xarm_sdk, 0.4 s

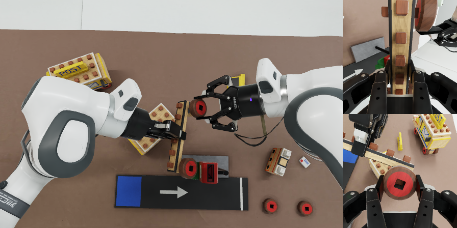R 557 -78 296, -2 80 -60, 99 12 12, 52. L 482 -20 289, -19 -78 -60, 1 -62 79, 32. Camera 450 10 878, 15 -2 -99, 0 -100 2
right.set_servo_cartesian([557.1, -78.2, 296.2, 168.6, -52.5, 106.0])
right.set_gripper_position(501)
left.set_servo_cartesian([482.2, -20.1, 289.3, 127.5, 7.0, -8.2])
left.set_gripper_position(310)

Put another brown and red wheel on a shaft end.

right.set_servo_cartesian([556.0, -73.6, 288.9, 168.5, -52.6, 106.4])
right.set_gripper_position(117)
left.set_servo_cartesian([481.5, -24.4, 294.9, 127.1, 6.5, -8.3])
left.set_gripper_position(4)
